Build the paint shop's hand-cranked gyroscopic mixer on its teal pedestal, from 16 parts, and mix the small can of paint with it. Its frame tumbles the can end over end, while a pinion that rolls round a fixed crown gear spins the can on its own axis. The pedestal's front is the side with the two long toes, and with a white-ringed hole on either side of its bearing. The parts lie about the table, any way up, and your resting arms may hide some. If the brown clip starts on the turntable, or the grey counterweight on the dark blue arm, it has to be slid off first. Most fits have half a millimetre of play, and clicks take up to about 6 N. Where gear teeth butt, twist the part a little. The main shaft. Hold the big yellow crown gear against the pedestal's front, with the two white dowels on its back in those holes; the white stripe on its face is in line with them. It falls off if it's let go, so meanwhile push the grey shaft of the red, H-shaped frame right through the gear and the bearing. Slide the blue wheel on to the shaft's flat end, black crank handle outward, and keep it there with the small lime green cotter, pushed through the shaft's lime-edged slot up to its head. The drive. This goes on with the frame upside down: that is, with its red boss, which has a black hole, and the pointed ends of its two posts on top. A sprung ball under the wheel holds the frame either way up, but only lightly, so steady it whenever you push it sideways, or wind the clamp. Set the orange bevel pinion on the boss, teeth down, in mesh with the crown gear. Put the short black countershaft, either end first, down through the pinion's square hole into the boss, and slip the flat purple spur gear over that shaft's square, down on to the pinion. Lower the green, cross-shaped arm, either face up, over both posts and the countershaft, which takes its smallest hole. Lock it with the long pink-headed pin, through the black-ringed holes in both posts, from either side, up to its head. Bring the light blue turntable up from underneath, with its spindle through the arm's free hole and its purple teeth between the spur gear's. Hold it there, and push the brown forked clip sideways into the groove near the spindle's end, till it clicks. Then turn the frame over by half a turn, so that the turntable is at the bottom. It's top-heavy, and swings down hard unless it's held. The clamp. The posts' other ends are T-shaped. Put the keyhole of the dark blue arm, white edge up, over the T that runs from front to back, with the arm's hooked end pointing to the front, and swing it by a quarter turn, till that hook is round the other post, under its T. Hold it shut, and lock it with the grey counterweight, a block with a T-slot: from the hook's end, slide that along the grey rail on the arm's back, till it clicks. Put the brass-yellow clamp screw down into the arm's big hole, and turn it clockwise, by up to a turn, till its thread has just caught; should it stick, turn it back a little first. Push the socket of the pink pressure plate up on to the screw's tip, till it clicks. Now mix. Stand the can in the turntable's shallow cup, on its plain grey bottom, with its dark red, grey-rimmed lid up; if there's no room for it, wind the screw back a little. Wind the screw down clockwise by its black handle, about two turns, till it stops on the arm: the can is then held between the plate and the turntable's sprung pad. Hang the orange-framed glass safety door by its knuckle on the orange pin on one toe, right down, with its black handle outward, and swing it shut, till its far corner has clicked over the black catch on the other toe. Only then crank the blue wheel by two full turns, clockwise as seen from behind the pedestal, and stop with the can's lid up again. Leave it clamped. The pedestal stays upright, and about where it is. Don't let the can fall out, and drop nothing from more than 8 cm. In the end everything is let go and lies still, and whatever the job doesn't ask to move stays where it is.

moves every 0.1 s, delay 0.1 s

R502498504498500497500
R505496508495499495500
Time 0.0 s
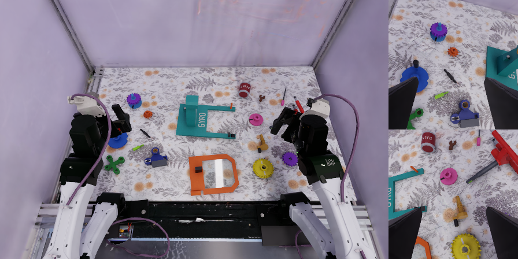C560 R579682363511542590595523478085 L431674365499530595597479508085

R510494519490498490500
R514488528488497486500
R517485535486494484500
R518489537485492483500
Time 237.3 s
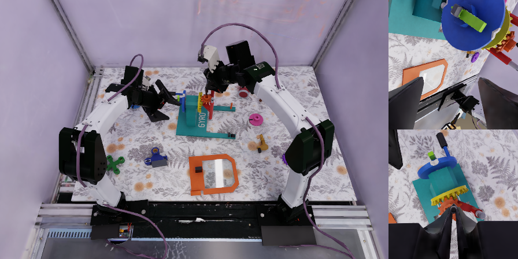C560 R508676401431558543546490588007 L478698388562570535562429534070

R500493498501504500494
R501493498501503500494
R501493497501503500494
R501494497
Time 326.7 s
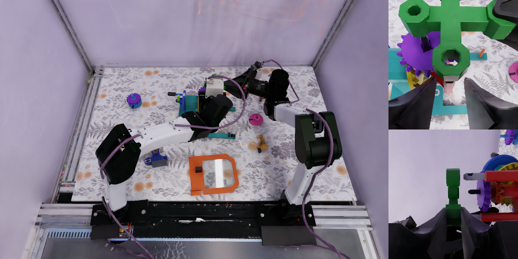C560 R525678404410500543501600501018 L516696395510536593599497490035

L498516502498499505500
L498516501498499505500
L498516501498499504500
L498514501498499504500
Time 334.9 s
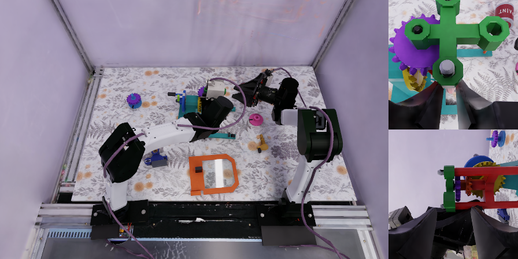C560 R537688405410501544501600500046 L516700395509539592600501490014

R502493495
R502492497
R501493498
R500495499
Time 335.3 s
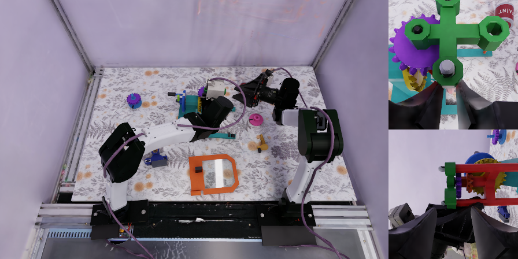C560 R537687404410500543501600502046 L516700395509539592600501490014

hold
hold
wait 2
R503503510500504498500 L500500500500500500530
R506505519501508497500 L500500500500500500530
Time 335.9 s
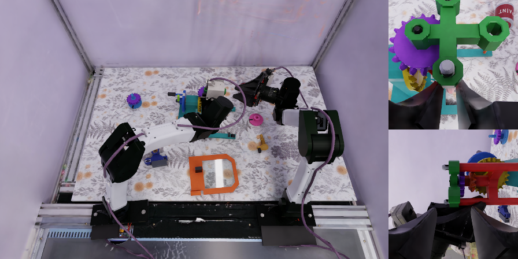C560 R537686403410500543501600503046 L516700395509538592600501490015

R512509532502513493500 L501500500500500500527
R517512544502518491500 L506501497
R517512544501517491500 L510502495498504499500
R520519546500519489500 L510502495498504498500
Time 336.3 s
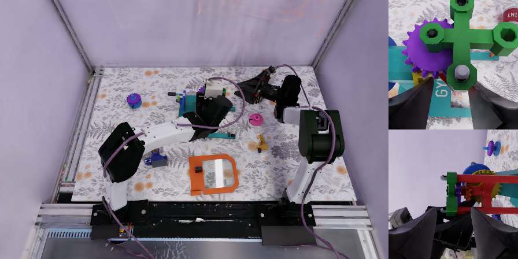C560 R540686409414502551506600507046 L513700397504537593600503494043

R522528546497519487500 L510501496498504498500
R520530541496517488500 L509500497499503498500
R524534541495518486500 L508498495500503498500
R527537540495518484500 L507495493500503498500
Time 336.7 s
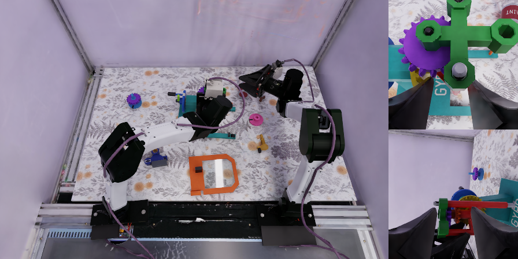C560 R546689420424510565519598507046 L514700396506539592600502492043

R523533534495515486500 L506495493
R527535534495515483509 L504490488
R530538533494516481509 L501486485
R525533527494513484507 L500488486
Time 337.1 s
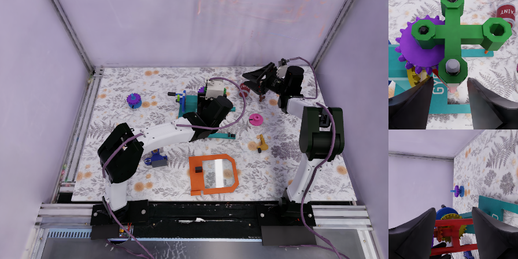C560 R552694428436520574533594503055 L515698394509539592600501490043

R529536526493513482500 L497482481
R532540524492513480500 L494477476501499501500
R535541523491513479500 L487471473503497501500
R536541520491512478500 L480464474506495501500
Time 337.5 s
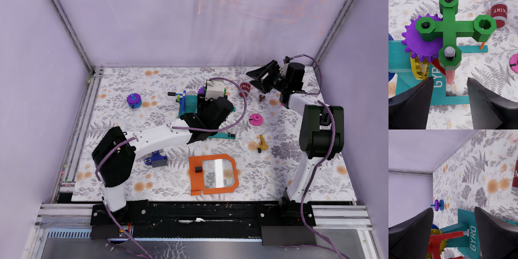C560 R560700434449532580548587496055 L515692388511538592599500488043

R533539515490510480500 L475465479507494501500
R532537512490509480500 L468470482507492502500
R532535509490508480500 L467475482506492503500
R531535507490508481500 L468479482506492504500
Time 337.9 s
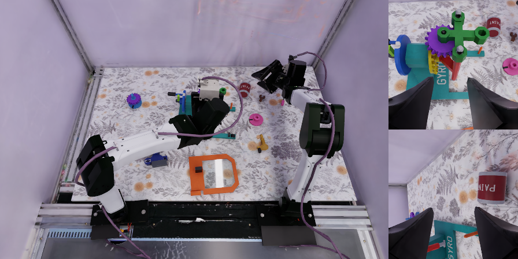C560 R567705437461542582561579488055 L510679382510532594600497491043

R535536505488507479500 L472484485505493504500
R539538503487507476500 L475488488504493504500
R543538500485506474500 L483497493503494505500
R545538495484506473500 L489505496501496505500
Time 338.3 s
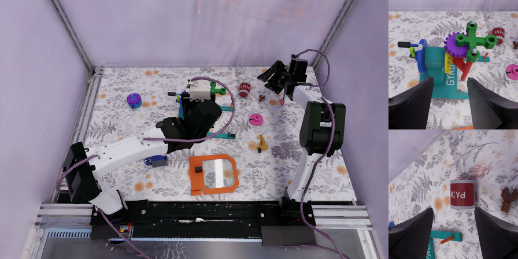C560 R577711438477555580575562479055 L502670378505526596600496495043

R546537490482505472500 L494510498500497505500
R546537486481504472500 L496511499500497505500
R544534483480503473500 L496508499500498504500
R541531482480502476500 L497508499500498504500
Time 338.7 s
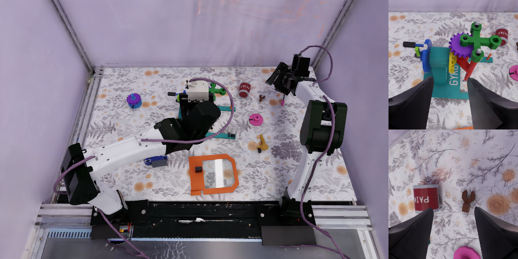C560 R587715436492567574586543471055 L501671377504526597600498496043

R534527484482501480500 L498507499500498504500
R529524484484501483500 L499505500500499503500
R524522485485500486500 L500504501
R521520486487500488500 L501504501
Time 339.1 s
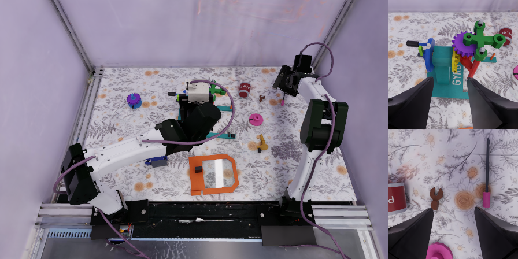C560 R596719432505576565592521467055 L501672377502525597600500498043

R519518489488500489500 L501504501
R517516491490501490500 L501504501
R515516492490501492500 L501504501
R514515493491501493500 L501504501
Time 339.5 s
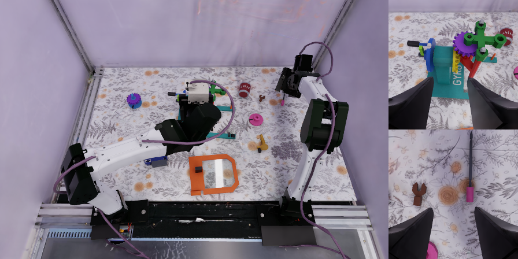C560 R600720429511579560594512467055 L500672377502525597600500498043

R514514493491501493500 L501503501
R514514493491501493500 L501502501
R511513495492502495500
R509513496494502496500
